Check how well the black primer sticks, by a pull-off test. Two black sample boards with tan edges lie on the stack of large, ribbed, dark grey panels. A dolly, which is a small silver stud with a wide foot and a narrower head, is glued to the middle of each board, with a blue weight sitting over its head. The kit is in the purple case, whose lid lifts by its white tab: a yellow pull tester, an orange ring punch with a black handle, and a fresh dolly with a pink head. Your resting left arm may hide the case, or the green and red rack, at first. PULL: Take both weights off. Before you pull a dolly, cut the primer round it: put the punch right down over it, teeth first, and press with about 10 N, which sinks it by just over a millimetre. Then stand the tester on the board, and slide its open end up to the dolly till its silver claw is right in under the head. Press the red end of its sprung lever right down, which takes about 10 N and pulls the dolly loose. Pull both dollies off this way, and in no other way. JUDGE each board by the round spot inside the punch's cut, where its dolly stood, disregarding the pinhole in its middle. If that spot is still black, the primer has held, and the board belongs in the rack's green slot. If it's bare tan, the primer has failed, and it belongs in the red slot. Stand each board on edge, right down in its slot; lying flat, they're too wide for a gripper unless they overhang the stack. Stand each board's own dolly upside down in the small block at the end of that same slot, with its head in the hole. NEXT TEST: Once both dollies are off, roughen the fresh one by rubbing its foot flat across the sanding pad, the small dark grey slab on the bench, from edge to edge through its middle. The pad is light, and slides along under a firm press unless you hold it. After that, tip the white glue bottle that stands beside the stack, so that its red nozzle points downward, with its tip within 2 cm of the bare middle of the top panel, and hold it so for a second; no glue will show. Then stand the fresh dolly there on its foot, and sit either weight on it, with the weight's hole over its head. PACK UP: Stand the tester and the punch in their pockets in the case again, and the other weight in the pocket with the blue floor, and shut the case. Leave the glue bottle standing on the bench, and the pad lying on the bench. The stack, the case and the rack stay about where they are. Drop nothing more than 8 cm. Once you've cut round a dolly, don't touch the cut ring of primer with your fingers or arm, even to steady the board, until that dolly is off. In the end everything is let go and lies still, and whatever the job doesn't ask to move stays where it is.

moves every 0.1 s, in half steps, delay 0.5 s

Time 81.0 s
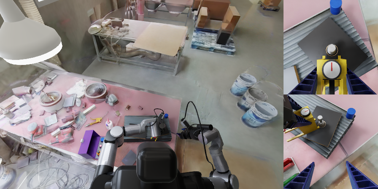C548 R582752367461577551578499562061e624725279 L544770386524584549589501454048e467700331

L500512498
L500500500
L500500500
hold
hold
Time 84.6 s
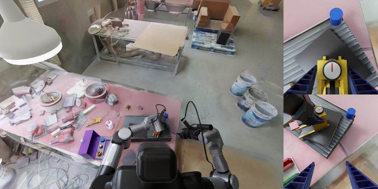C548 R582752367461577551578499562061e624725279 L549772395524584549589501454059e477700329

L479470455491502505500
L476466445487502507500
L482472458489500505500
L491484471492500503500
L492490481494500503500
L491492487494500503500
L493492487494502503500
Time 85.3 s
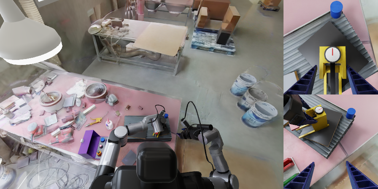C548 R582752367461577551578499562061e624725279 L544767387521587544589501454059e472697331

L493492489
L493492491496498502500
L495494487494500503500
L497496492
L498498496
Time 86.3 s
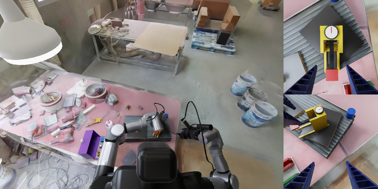C548 R582752367461577551578499562061e624725279 L541762379518592535588501453059e470692332

L485520470500498500460
L483528468500502502460
L487528474500502502474
L494526485500500500489
L497526494
L498526496
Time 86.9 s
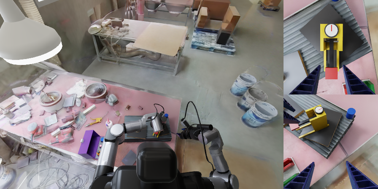C548 R582752367461577551578499562061e624725279 L540764377517592536589501455026e468693332

L498526496
L500526496
L500528496
L500528498
L500526500
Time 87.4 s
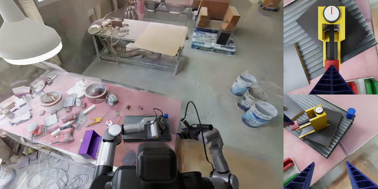C548 R582752367461577551578499562061e624725279 L538770374517592536589501455000e465696332

L500522500
L500520500
L500520500
L500518500
L500516500
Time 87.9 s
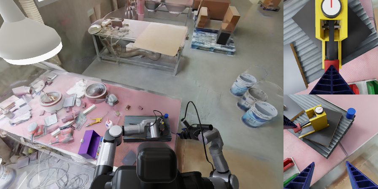C548 R582752367461577551578499562061e624725279 L538775374517591537589501454000e465698332

L500518502
L500514500
L498508498
L498508498
L498508498
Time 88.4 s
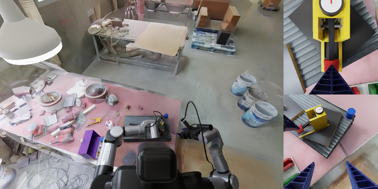C548 R582752367461577551578499562061e624725279 L539778374517592536589501454000e466700331

L498508498
L498508498
L498508498
L498508498
L496490496
L495470491
L498456496
L502452502
L503454506
L505454511
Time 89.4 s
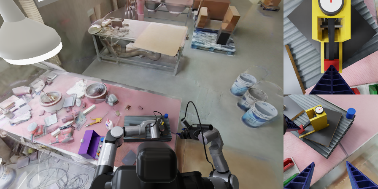C548 R582752367461577551578499562061e624725279 L538778374517592536589501454000e466699331

L503474508
L501492506
hold
hold
hold
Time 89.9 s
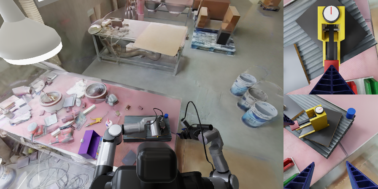C548 R582752367461577551578499562061e624725279 L539766374517592536589501454000e465695332

L507498513502500498540
L512494523506500497540
L517492532511500495540
L519494532511502495533
L521508543513500493520
L525516549515500492508
L515516530507500495500
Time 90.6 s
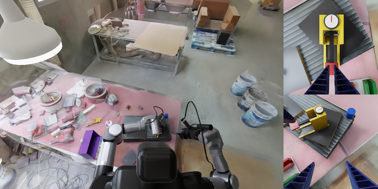C548 R582752367461577551578499562061e624725279 L540765377518591538589501455031e467694332

L510518523
L513520526502500500500
L512520523
L508516519502498498500
L504512515
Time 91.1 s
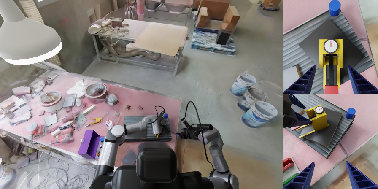C548 R582752367461577551578499562061e624725279 L545766387523585547589501454063e470696331

L505512513
L505510511
L505510511
L505510511
L505508511502500498500
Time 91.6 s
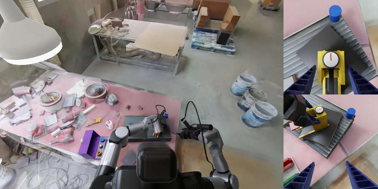C548 R582752367461577551578499562061e624725279 L548770392524584549589501454063e475698330

L501506506
L500504500
hold
hold
hold
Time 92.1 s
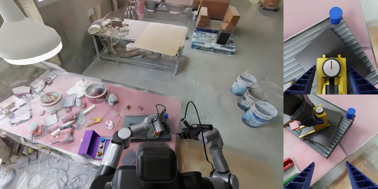C548 R582752367461577551578499562061e624725279 L549772395524584549589501454063e478700329

L500502500500500500470
L500502500500500500470
L500500500500500500482
L500500500500500500486
L500500500500500500486
L500500500500500500486
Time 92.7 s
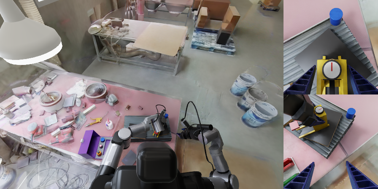C548 R582752367461577551578499562061e624725279 L549772395524583549589501454051e478700329

L495500489
L490500479
L487502472
L485502470
L485502470
L489502473
L490502479
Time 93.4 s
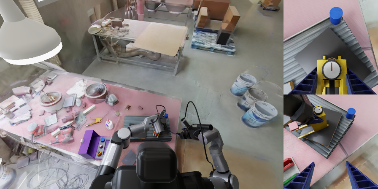C548 R582752367461577551578499562061e624725279 L548772393524583550589501454048e476700329

L490490481
L488478479
L495480487
L502488498
L502496502
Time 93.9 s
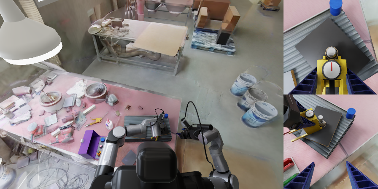C548 R582752367461577551578499562061e624725279 L545772387525583550589501454048e469699331

L500496502
L500496502
L500496502
L502496502
L502496502
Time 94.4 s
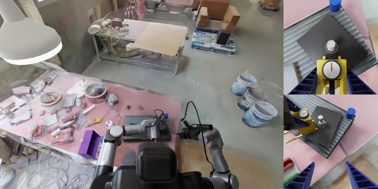C548 R582752367461577551578499562061e624725279 L544770384524584549589501454048e465696332

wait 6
L498452500500504500490
L496404500500508500490
L470400501502514498490
L440426493500520498490
L424466494500516500490
L431492490500512500490
L433506485498512500490e423518488
L457502491500508500490e449518490
L454504493498508500490
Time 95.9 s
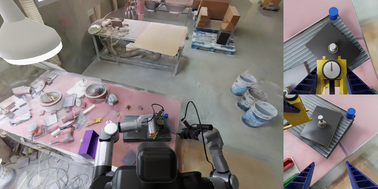C548 R582752367461577551578499562061e624725279 L536752384529584546584501445048e456690332

L441500491500512498490
L426502494500508498490
L457504489498506500490
L456502493500508500490
L441502491500512500490
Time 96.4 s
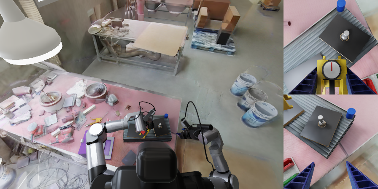C548 R582752367461577551578499562061e624725279 L522750382534584543577502436048e438689330

L426506494500510500490
L456504493500506498490
L458518493498508498490
L451532491498514500490
L438540493498512502490e459526467
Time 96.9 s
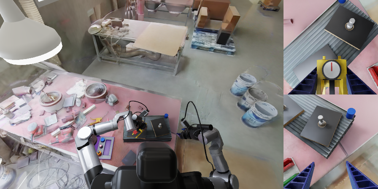C548 R582752367461577551578499562061e624725279 L505751381537584540572502430048e424689324

L462526494500508500490e472522477
L478530498500504498490
L490534499500506498490
L488536497498504500490
L492530497498504500490
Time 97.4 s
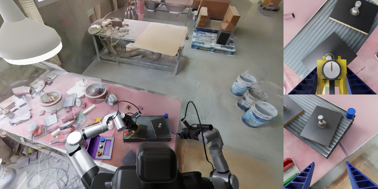C548 R582752367461577551578499562061e624725279 L492756379541584536563502422048e413690318

L496526498
L496520500500502500490
L496516500
L494518497498502500490
L496518498498504500490
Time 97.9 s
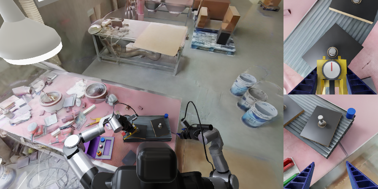C548 R582752367461577551578499562061e624725279 L488763379543584534559502419048e410695315

L496518498
L498512498
L498506498
hold
hold
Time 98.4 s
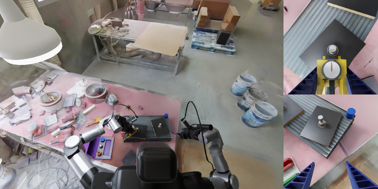C548 R582752367461577551578499562061e624725279 L487767379544584532557502418048e410697314

hold
L502508498
L506512499
L506510499
L502510500
L500514500
L500514498
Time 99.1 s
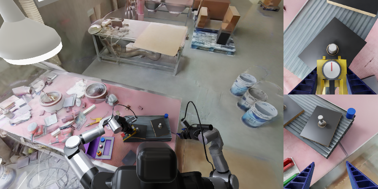C548 R582752367461577551578499562061e624725279 L487769378544584532557502418048e410698314

L500510498
L500508500
L500510500
L500510500
L500510498
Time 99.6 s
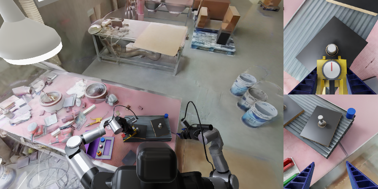C548 R582752367461577551578499562061e624725279 L488771378544584532557502418048e410699315

L500512498
L500500500
L500500500500500500490
hold
hold
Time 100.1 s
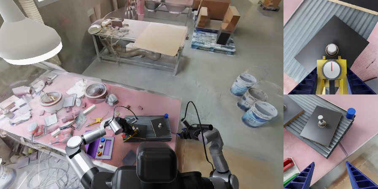C548 R582752367461577551578499562061e624725279 L488773379544583532557502418048e411700315

L506502501
L510502505
L510502505
L508502505
L510500505
L508500505
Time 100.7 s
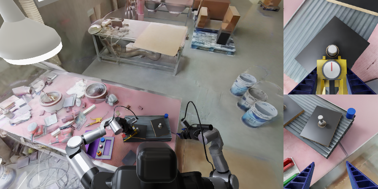C548 R582752367461577551578499562061e624725279 L489773379545583533557502418048e411700315

L508502505
L509502507
L508500505
L508500505
L509500507
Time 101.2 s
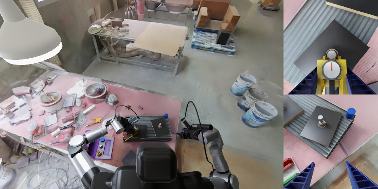C548 R582752367461577551578499562061e624725279 L491773380545583533557502418048e413701317

L508500505
L508500505
L511500507
L507500507
L508500505
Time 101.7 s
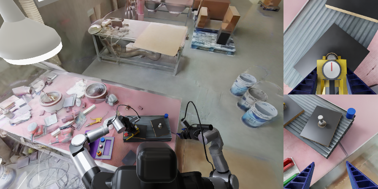C548 R582752367461577551578499562061e624725279 L494773382545583533557502418048e415701318

L509500507
L510500505
L504500502
hold
hold
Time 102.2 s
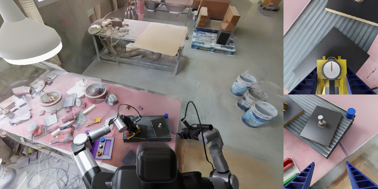C548 R582752367461577551578499562061e624725279 L496773383545583533557502418048e417702320

hold
L500500500498500500514
L500500500498500500513
L500500500500500500509
hold
hold
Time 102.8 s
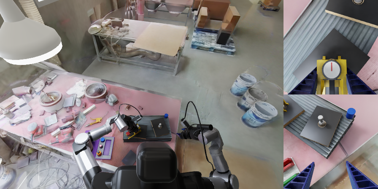C548 R582752367461577551578499562061e624725279 L497773384545583533557502418048e419702320

hold
L487490491500500502500
L474478483
L462472476495500506500
L463474474493500509500
L470476479495500508500
L485486488
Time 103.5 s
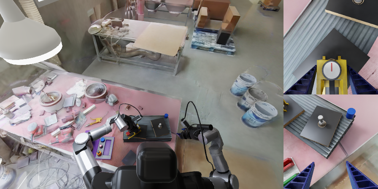C548 R582752367461577551578499562061e624725279 L496772383544584532557502418059e418701320

L485490490495500506500
L481490486493500509500
L483488490495500508500
L485492492497500506500
L487494493497500506500
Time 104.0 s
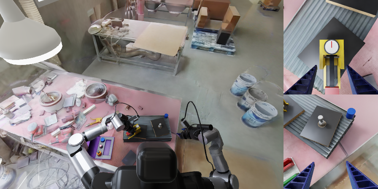C548 R582752367461577551578499562061e624725279 L488766378540587529557501418059e413696317

L489494491495500506500
L489494491
L487494493498500504500
L490498495
hold
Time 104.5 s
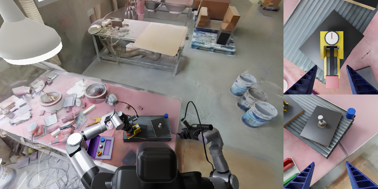C548 R582752367461577551578499562061e624725279 L484764376534590525557501418059e413693317

hold
hold
hold
L483508490500500502460
L470518481500500502460
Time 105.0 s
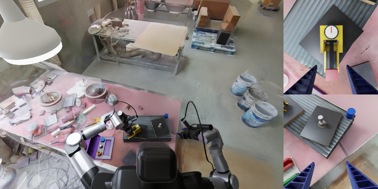C548 R582752367461577551578499562061e624725279 L483763374532592523557501418059e412692317

L474526479500502500460
L482528482500502500474
L489526489498500500489
L495524493
L498522498
L500524498
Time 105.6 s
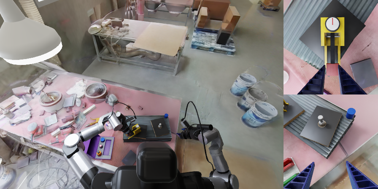C548 R582752367461577551578499562061e624725279 L478766372532592523556502417011e410692315

L500526498
L500528498
L500526498
L500524498
L500522498
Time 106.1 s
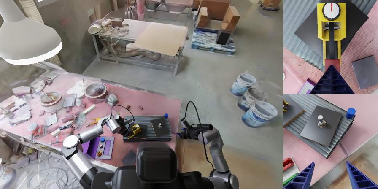C548 R582752367461577551578499562061e624725279 L477771370532592523556501417000e408694313

L500520498
L500520498
L500518498
L500516498
L502516500
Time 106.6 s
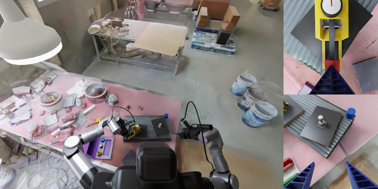C548 R582752367461577551578499562061e624725279 L477776371532592523556501417000e409696313

L502512498
L500508498
L500506498
L498506496
L498506496
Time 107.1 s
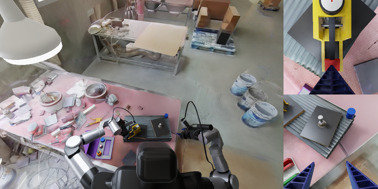C548 R582752367461577551578499562061e624725279 L477779371532592523556501417000e409698314

L500506496
L500506498
L498506498
L497488494
L493468493
L498454498
L504452502
L510454505
L511454507
L508472505
L502490502
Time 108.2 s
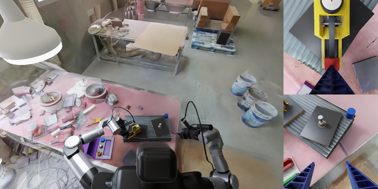C548 R582752367461577551578499562061e624725279 L476774370532592522557501418000e409696314

hold
hold
hold
hold
L511498507502500496540
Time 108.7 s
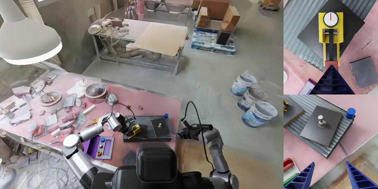C548 R582752367461577551578499562061e624725279 L478766371532592523556501417000e409692314

L523496515505500492540
L532494522507500491540
L532496524507500491533
L541506529507500489520
L545516531509498487508
L528514519505498490500
L521518512502500496500
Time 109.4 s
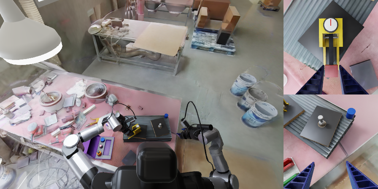C548 R582752367461577551578499562061e624725279 L482765374536590525556501417044e410693315

L522520517
L523520515500500498500
L517516514
L513512511
L511510509500500498500
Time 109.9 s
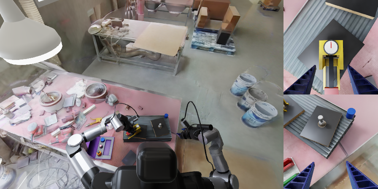C548 R582752367461577551578499562061e624725279 L490767380543585531557502418063e413697317

L511508509
L511508509
L511510509502500498500
L509508509
L504506502
